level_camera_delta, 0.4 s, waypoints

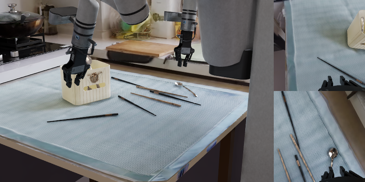R 187 409 1565, -12 99 -8, 86 14 50, 21. L -202 359 1158, -26 93 27, 71 0 70, 24. Camera 511, 0 32 95, 100 1 0

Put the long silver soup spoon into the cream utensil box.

R506533479492512483499 L499499501501500500501
